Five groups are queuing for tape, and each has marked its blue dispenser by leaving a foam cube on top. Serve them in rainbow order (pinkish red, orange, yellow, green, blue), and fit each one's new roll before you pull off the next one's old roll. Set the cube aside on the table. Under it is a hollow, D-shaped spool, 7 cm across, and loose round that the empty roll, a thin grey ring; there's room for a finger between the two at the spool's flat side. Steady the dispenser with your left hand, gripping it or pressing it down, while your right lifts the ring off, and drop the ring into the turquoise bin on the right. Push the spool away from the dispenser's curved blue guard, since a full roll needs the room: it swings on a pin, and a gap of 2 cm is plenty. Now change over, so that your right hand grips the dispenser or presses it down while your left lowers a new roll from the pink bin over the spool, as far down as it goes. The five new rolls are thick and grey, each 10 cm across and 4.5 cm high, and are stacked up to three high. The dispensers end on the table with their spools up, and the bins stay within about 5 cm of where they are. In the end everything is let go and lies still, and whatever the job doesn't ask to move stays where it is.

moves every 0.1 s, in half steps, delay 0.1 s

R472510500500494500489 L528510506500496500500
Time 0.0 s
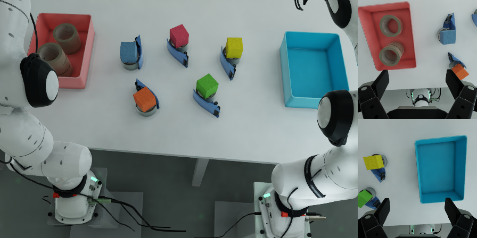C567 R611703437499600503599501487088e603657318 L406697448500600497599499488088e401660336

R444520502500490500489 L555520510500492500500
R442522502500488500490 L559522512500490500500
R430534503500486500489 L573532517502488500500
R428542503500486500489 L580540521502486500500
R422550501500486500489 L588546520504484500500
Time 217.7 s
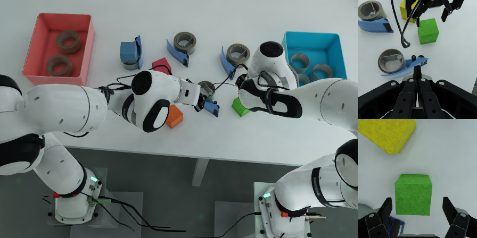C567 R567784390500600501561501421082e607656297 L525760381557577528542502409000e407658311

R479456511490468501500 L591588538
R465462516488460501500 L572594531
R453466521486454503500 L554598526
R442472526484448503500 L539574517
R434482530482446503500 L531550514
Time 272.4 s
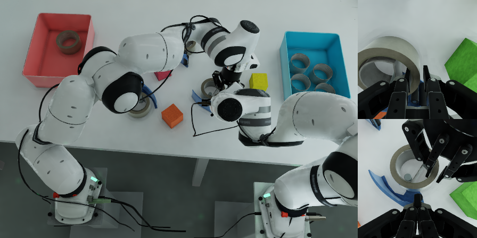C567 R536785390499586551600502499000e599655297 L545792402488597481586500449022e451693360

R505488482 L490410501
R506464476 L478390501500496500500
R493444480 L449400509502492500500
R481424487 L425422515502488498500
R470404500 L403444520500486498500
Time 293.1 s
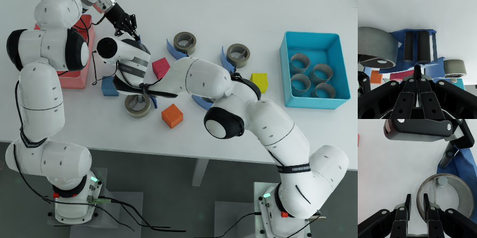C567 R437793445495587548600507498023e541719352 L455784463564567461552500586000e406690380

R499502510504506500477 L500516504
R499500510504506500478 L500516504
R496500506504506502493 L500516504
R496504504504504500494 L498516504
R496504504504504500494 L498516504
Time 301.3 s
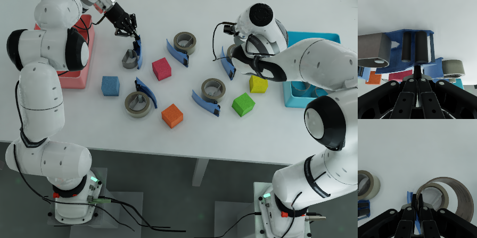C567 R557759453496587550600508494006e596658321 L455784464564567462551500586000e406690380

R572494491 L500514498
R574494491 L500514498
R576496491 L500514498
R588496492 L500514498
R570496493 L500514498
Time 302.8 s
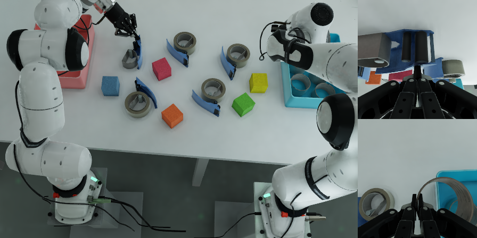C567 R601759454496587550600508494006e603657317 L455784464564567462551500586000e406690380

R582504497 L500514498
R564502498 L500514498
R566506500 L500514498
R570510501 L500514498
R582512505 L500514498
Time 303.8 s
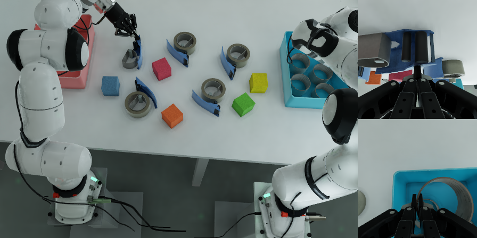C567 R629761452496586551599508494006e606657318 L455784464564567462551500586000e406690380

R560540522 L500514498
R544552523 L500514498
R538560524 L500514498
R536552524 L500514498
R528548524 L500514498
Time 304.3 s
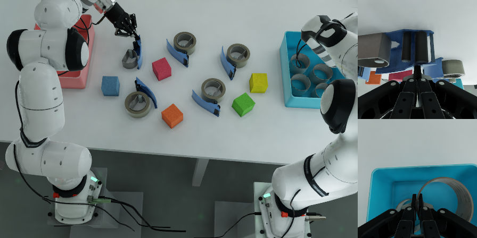C567 R638768452495586550599509495006e607659324 L455784464564567462551500586000e406690380

R520540525 L500514498
R512536523 L500514498
R508530524 L500514498
R508528524 L500514498
R507526522 L500514498
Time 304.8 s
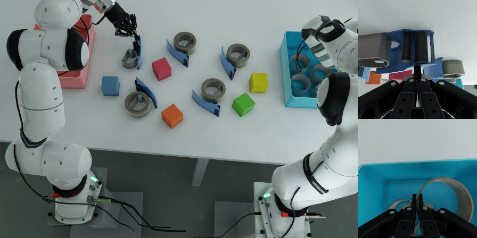C567 R640774452495587550599509495006e606661330 L455784464564567462551500586000e406690380

R507526522 L500514498
R507526522 L500514498
R507520522 L500514498
R508514524 L500514498
R508510524 L500514498
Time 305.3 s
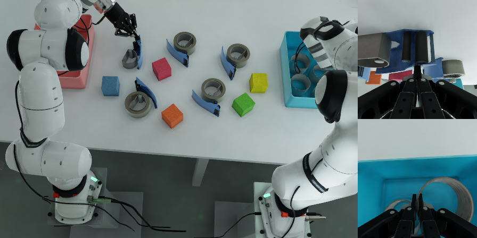C567 R640778452495587550599509495006e606661332 L455784464564567462551500586000e406690380

R507506522 L500514498
R507506522 L500514498
R507506522 L500514498
R505508520 L500514498
R505508514 L500514498
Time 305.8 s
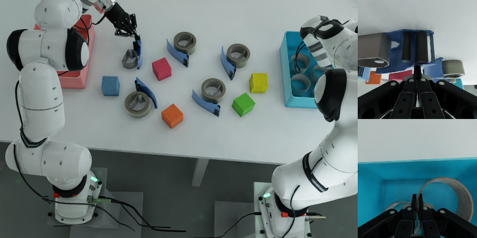C567 R641778454495586550600508495006e606662333 L455784464564567462551500586000e406690380

R503506508 L500514498
L500514498
L500514498
R498494496 L500514498
R498494496 L500514498
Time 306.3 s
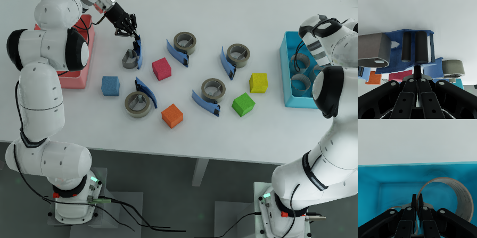C567 R641779456496587550600507496006e606663336 L455784464564567462551499586000e406690380

R498494496 L500514498
R498494496 L500514498
R498494496 L500514498
R498494496 L500514498
R498494496 L500514498
R498494496 L500514498
R498496496500500500516 L500514498
R498496494500500500516 L500514498
R498498494500500500516 L500514498
R498502494 L500514498
R497504492 L500514498
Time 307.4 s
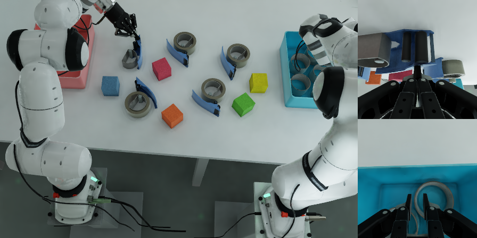C567 R641778456496586551600507496022e606663335 L455784464564567462551499586000e406690380

R497504492 L500514498
R498504494 L500514498
R498502494 L500514498
L500514498
L500514498
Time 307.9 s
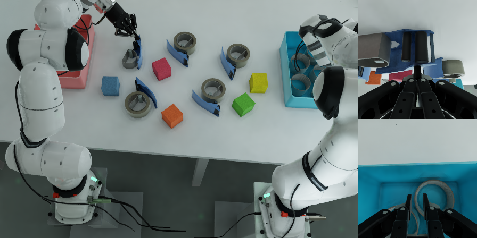C567 R641779455496586550600507495022e606663335 L455784464564567462551499586000e406690380

L500514498
R500470502 L500514498
R498440502 L500514498
R498442500 L500514498
R474440496 L500514498
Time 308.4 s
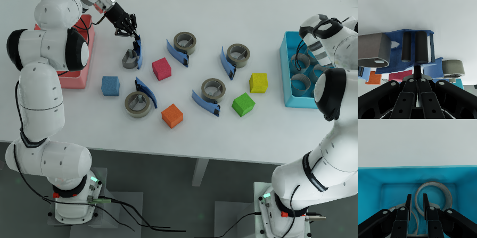C567 R641775456497586551600506496022e606662332 L455784464564567462551499586000e406690380

R451444489 L500514498
R433446488 L500514498
R417458485 L500514498
R411468484 L500514498
R407480484 L500514498
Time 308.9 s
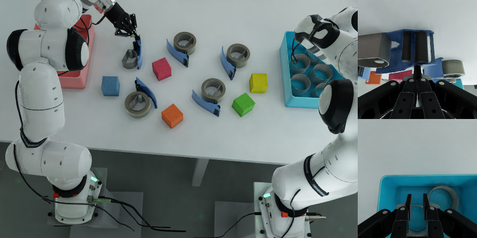C567 R631763456497585552600506497022e606659324 L455784464564567462551499586000e406690380

R431490487 L500514498
R431494489496504502493 L500514498
R429496491498504500493 L500514498
R417496491498504500494 L500514498
R433496494 L500514498
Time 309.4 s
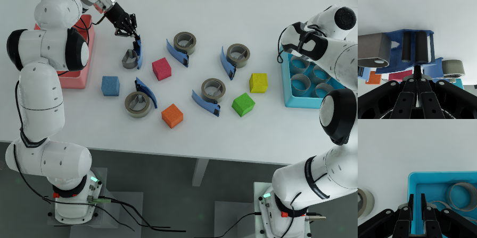C567 R616761454496586551600507497014e605657318 L455784464564567462551499586000e406690380

R431496495 L500514498
R429496495 L500514498
R419498493 L500514498
R435500494 L500514498
R433500494500504500493 L500514498
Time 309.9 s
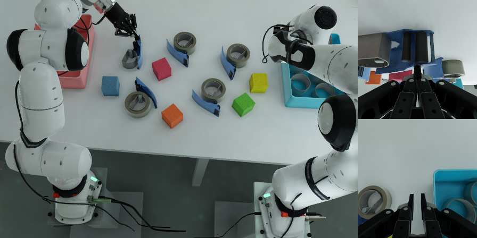C567 R601760453495586550600507497015e603657316 L455784464564567462551499586000e406690380

R430502497500504500493 L500514498
R418502495500504500493 L500514498
R436502496 L500514498
R434502496 L500514498
R432504499 L500514498
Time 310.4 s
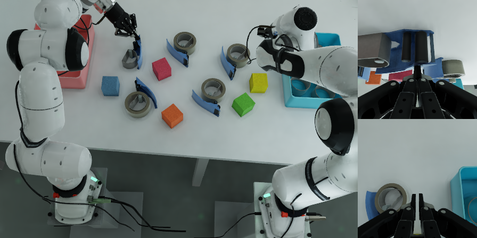C567 R586760452495586550600507497008e601657316 L455784464564567462551499586000e406690380

R420504497 L500514498
R436504500 L500514498
R432506503498504500493 L500514498
R430508505498504498493 L500514498
R418508507498506498493 L500514498
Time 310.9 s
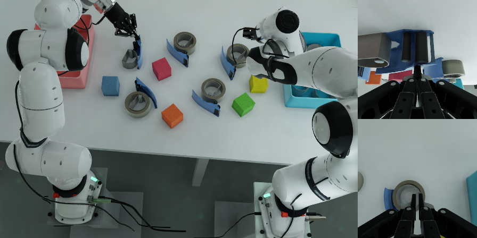C567 R572760449495586551600508498004e599657316 L455784464564567462551499586000e406690380

R437508512498506498500 L500514498
R433510516496506500500 L500514498
R429512521496506498500 L500514498
R415516522496506498500 L500514498
R429518525496506498500 L500514498
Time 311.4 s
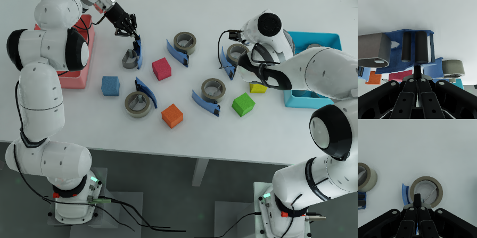C567 R558759447495586551600508498000e597657316 L455784464564567462551499586000e406690380

R426522527 L500514498
R424522529 L500514498
R414522528 L500514498
R430520529 L500514498
R426522529 L500514498
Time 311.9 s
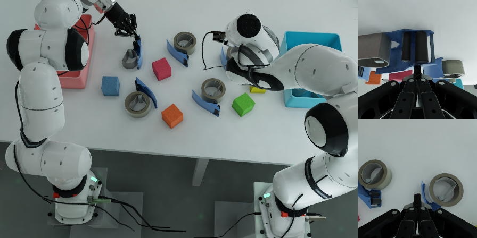C567 R543760445494586551600508498000e595658319 L455784464564567462551499586000e406690380

R422522529 L500514498
R410524528 L500514498
R426522529 L500514498
R424524529 L500514498
R422524529 L500514498
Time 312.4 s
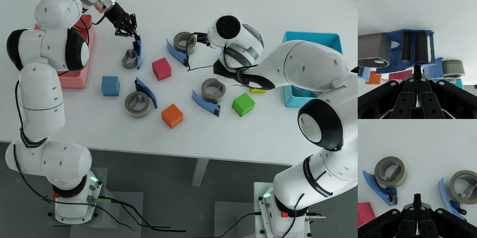C567 R529762444494586550600508498000e591659324 L455784464564567462551499586000e406690380

R410526528500506498500 L500514498
R426524529500506498500 L500514498
R422526529500506498500 L500514498
R420526531500506498500 L500514498
R408528530500506498500 L500514498
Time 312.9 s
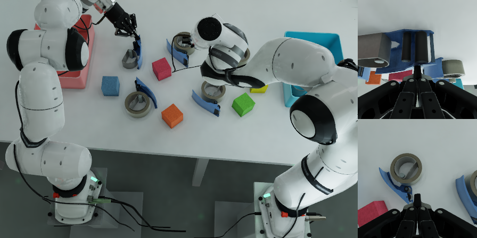C567 R515763443494586550600508498000e587662329 L455784464564567462551499586000e406690380

R426526531500506498500 L500514498
R422528531500508498500 L500514498
R418530532502508498500 L500514498
R406530530502508498500 L500514498
R424530531502508498500 L500514498
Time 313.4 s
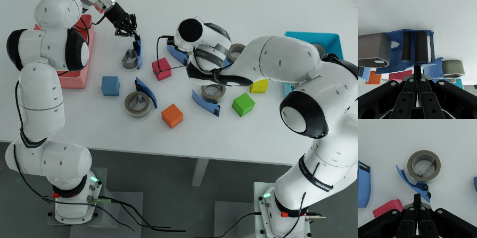C567 R501765443494587549600508498000e582665334 L455784464564567462551499586000e406690380

R420532531502508498500 L500514498
R416532534502508498500 L500514498
R406534532502508498500 L500514498
R424530531502506498500 L500514498
R420534531502506498500 L500514498
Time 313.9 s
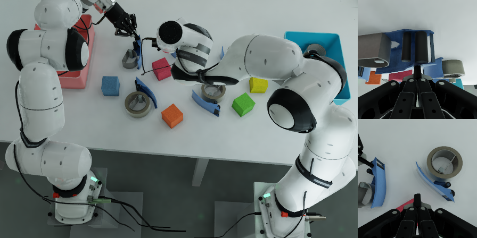C567 R486767442493587549600508498000e576670339 L455784464564567462551499586000e406690380

R416536532502508498500 L500514498
R406536530504508496500 L500514498
R422534531504508496500 L500514498
R418538530504508498500 L500514498
R416540532504508498500 L500514498
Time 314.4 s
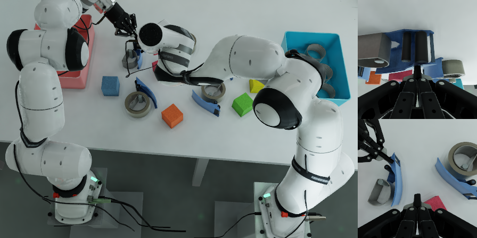C567 R472769441494587549600508499000e568677344 L455784464564567462551499586000e406690380

R408544532504508498500 L500514498
R426540533504508498500 L500514498
R424546531504510498500 L500514498
R428548533504510498500 L500514498
R430548533506510498500 L500514498
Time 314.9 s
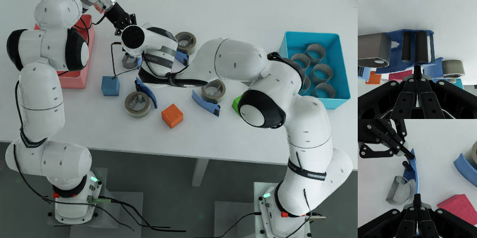C567 R458773440493587548600508499000e560685347 L455784464564567462551499586000e406690380

R436546530506508498500 L500514498
R448542532506508498500 L500514498
R464544532506508498500 L500514498
R478544532506510498500 L500514498
R486546531506508496500 L500514498
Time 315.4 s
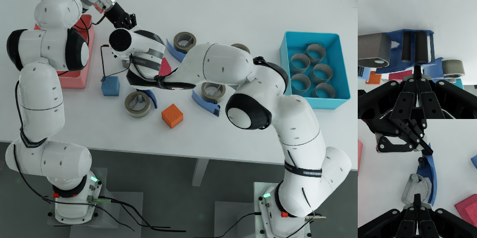C567 R448777440493588548600509499000e553694349 L455784464564567462551499586000e406690380

R490544529506508496500 L500514498
R492542529506508496500 L500514498
R492542527506508496500 L500514498
R492542527508508495500 L500514498
R494538526508508495500 L500514498
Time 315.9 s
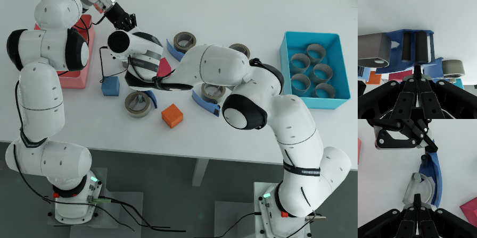C567 R447781441493588547600509499000e551697350 L455784464564567462551499586000e406690380

R496532526508508495500 L500514498
R498528526508510497500 L500514498
R498524526508510497500 L500514498
R500524526508508497500 L500514498
R500524526506508496500 L500514498
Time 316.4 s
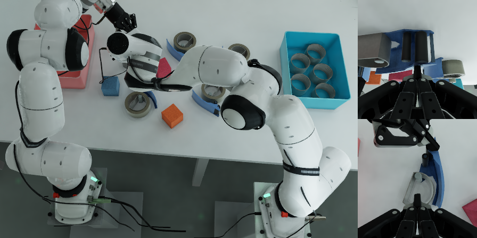C567 R446782441493588548600508498000e550699351 L455784464564567462551499586000e406690380

R497522522506506498500 L500514498
R493512518504504500500 L500514498
R493500514 L500514498
R497492508 L500514498
R500488504 L500514498
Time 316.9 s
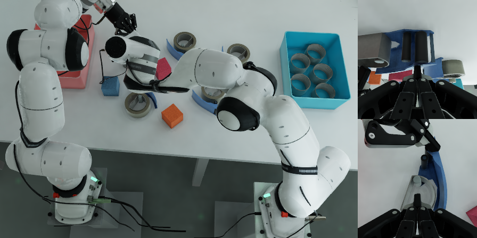C567 R446786444496586550600507496000e548703351 L455784464564567462551499586000e406690380

R502490500 L500514498
R504496496 L500514498
R504498494 L500514498
R504500494 L500514498
R504500494 L500514498
R504500496 L500514498
R506500496 L500514498
R506500496 L500514498
R506500496 L500514498
R506500496 L500514498
R504500496 L500514498
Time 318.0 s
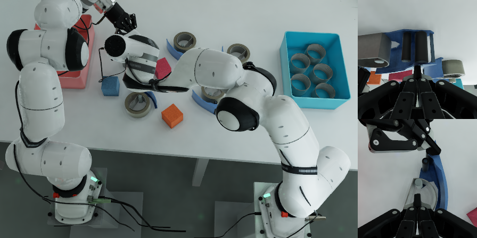C567 R446785444496586551600507495000e548703351 L455784464564567462551499586000e406690380

R504498496 L500514498
R504496498 L500514498
R502496498 L500514498
L500514498
L500514498
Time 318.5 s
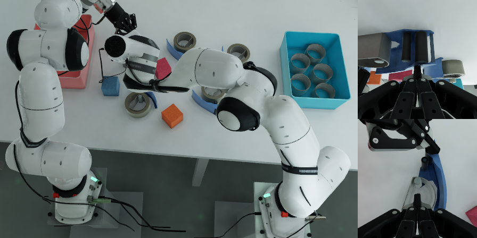C567 R446785444496586550600507496000e548702351 L455784464564567462551499586000e406690380

L500514498
L500514498
L500514498
L500514498
L500514498
L500514498
L500514498
R498518500 L500514498
R498534500 L500514498
R494548502 L500514498
R486554507 L500514498
R475544516 L500514498
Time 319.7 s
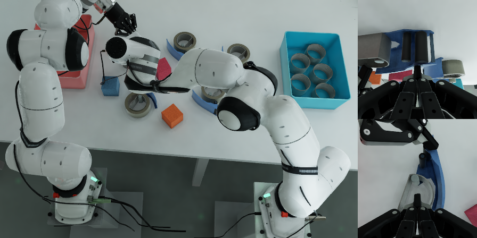C567 R447788443497587549600506496000e548703351 L455784464564567462551499586000e406690380

R465530522 L500514498
R456518529 L500514498
R448510530 L500514498
R444508530 L500514498
R444510526 L500514498
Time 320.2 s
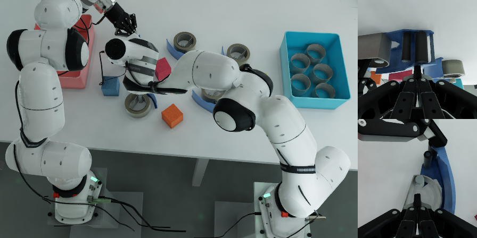C567 R444791445496587550600507495000e546708353 L455784464564567462551499586000e406690380

R451510519 L500514498
R461512515 L500514498
R470512508 L500514498
R478508505 L500514498
R482488501 L500514498
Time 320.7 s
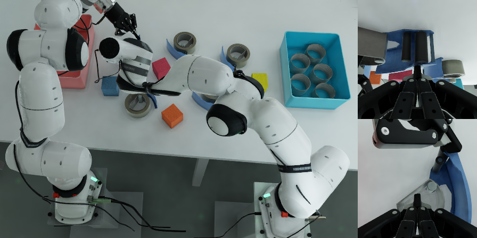C567 R440792448496586551600507495000e543716352 L455784464564567462551499586000e406690380

R484468497 L500514498
R484446497 L490490503
R488432497 L481464509
R492434499492506507500 L461442513506506504500
R496440498489510511500 L445420514511514507500
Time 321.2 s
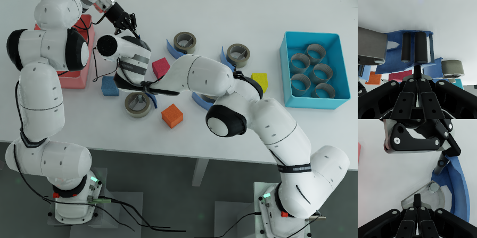C567 R439788447496586551600507496000e542717352 L454783465564568463551499586000e406690380

R496448500485512515500 L438404508513520509500
R498456504483514519500 L428400499513522511514
R503462510479516521500 L419402489515524511506
R505462512478520524500 L411404484515524511505
R507464514478522524500 L404410476515524509500
